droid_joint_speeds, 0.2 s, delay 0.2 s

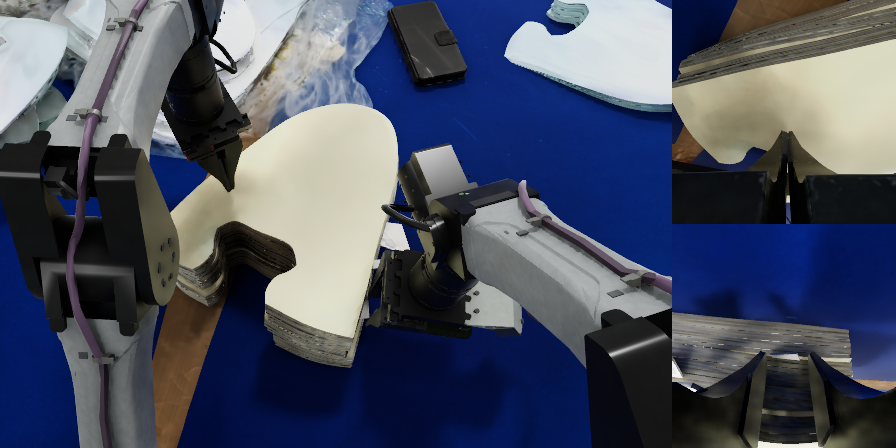R joints 19 95 55 -44 -10 114, 274 -34 47, 5 20 -98, -100 9 -3, 34. L joints -3 133 129 -87 0 -32, 413 152 115, -2 1 -100, 48 -88 -2, 0. Camera 1 0 711, 50 3 -86, 1 -100 -2

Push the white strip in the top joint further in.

[0.01, -0.01, -0.01, 0.01, 0.01, 0.01, 0.61, 0.00, 0.00, 0.00, 0.00, 0.00, 0.00, 1.00]
